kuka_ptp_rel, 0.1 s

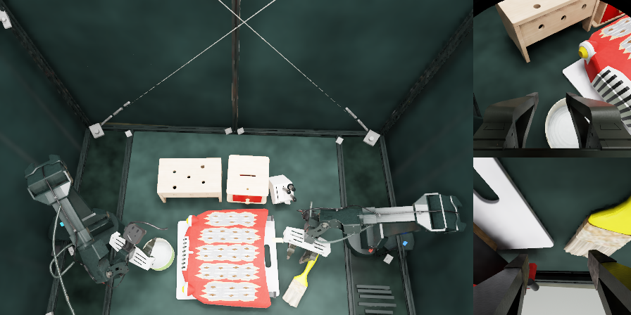R joints -2 -25 50 31 54 88, -84 -206 84, -39 29 -87, -27 -94 -19, 39. L joints -57 -22 52 41 89 -129, -39 276 120, 65 -37 -66, -51 -86 -2, 36. Camera -277 -6 1311, 41 0 -91, 2 -100 1

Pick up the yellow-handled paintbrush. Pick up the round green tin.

R: PTP_REL {A1 -1.57, A2 -1.37, A3 3.28, A4 2.16, A5 -0.44, A6 0.10}
R: GRIP(38.7)
L: PTP_REL {A1 0.28, A2 3.62, A3 -0.41, A4 -2.14, A5 -0.44, A6 -4.23}
L: GRIP(36.7)
